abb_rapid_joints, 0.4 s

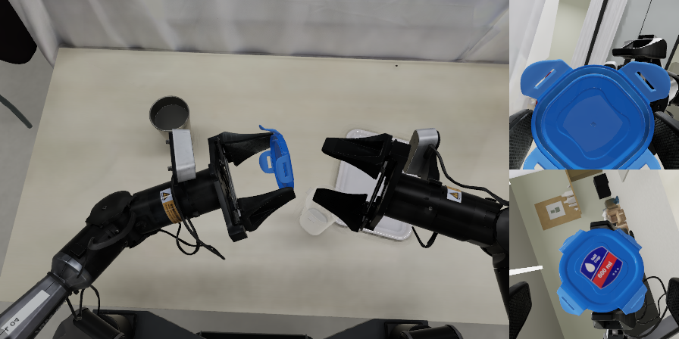R joints 9 60 -60 78 61 24, 221 -75 440, 34 93 -13, -31 -2 -95, 99. L joints -29 71 -46 57 -52 -71, 233 -4 428, 32 -93 17, -92 -26 30, 87. Camera 52 18 912, 34 1 -94, 3 -100 0
T_ROB_R: MoveAbsJ [8.7,60.0,-59.7,78.4,61.1,24.5], vmax, fine, tool0;
T_ROB_R: g_MoveTo 99.4;
T_ROB_L: MoveAbsJ [-29.1,70.9,-45.6,56.7,-51.6,-71.2], vmax, fine, tool0;
T_ROB_L: g_MoveTo 87.5;

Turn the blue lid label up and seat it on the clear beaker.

T_ROB_R: MoveAbsJ [9.1,60.2,-59.8,79.1,62.9,24.7], vmax, fine, tool0;
T_ROB_L: MoveAbsJ [-29.3,70.9,-45.9,57.8,-53.4,-72.7], vmax, fine, tool0;
T_ROB_L: g_MoveTo 76.8;
